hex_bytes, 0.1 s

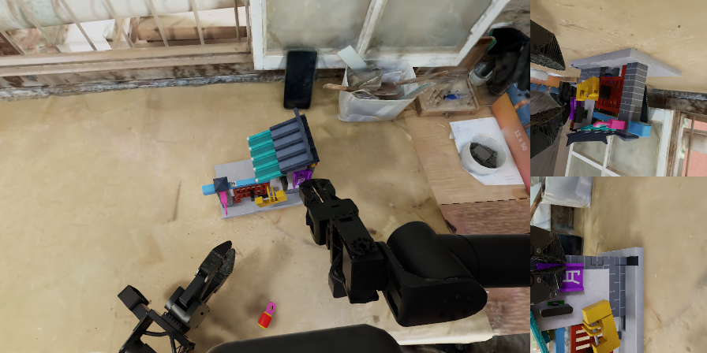R 98 589 247, -15 60 79, -98 0 -19, 3. L -70 637 114, 55 10 83, -6 -98 16, 45. Camera 718, 0 91 40, 100 0 0

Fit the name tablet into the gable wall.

8008008008037DC801FFF80080080080080080084B
